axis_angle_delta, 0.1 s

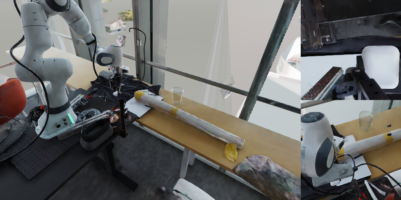R 397 -29 149, -17 -4 -98, 7 100 -5, 43. Camera -316 -898 906, 63 49 -60, 61 -79 0

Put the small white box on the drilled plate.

position: -8.8 2.8 1.2; rotation: 0.60 0.09 0.79 5.1; gripper: 0.3
